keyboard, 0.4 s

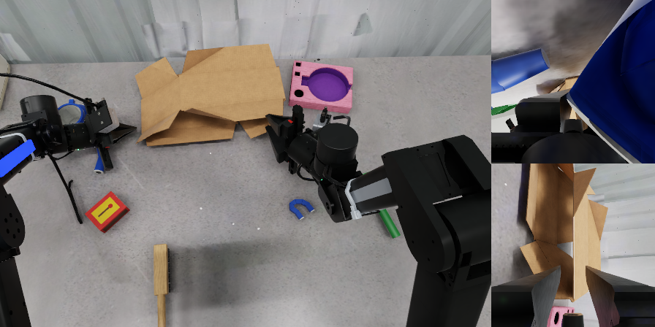R 60 626 354, -59 32 74, -5 -93 36, 29. L -258 715 386, 77 48 42, -36 -21 91, 0. Camera 740, 1 92 39, 100 -1 0

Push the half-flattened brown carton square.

L> a1
